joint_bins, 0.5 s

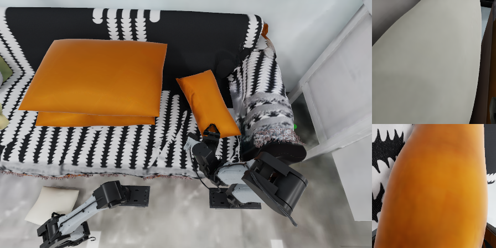R joints 50 78 7 43 56 -66, 266 -131 86, 95 -16 -26, 26 -4 97, 75. L joints 120 205 107 60 58 -58, -81 658 -344, 53 78 -33, 15 29 94, 98. Camera -93 -15 849, 46 -1 -89, 2 -100 2

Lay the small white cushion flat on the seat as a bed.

128 105 136 95 127 130 88 128 129 130 127 129 128 255
